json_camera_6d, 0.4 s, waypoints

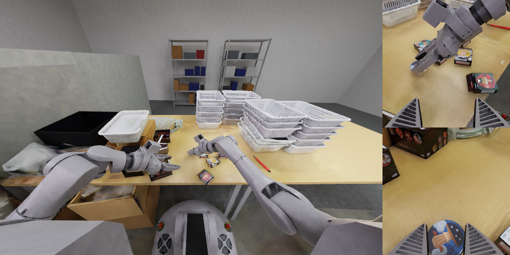R 0 185 848, -46 29 84, 77 -34 54, 52. L -98 193 592, 57 27 77, 66 41 -63, 77. Base. Camera 652, 0 -84 -54
{"right": {"position": [0.000, 0.185, 0.848], "rotation": [-0.446, -0.893, 0.064, 0.766, -0.343, 0.543], "gripper": 0.052}, "left": {"position": [-0.098, 0.193, 0.592], "rotation": [0.483, -0.874, -0.056, 0.662, 0.406, -0.630], "gripper": 0.077}, "base": [0.000, 0.000, 0.000]}

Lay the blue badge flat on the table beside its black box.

{"right": {"position": [-0.001, 0.193, 0.853], "rotation": [-0.446, -0.893, 0.066, 0.767, -0.343, 0.542], "gripper": 0.068}, "left": {"position": [-0.098, 0.193, 0.592], "rotation": [0.483, -0.874, -0.056, 0.662, 0.407, -0.629], "gripper": 0.078}, "base": [0.000, 0.000, 0.000]}
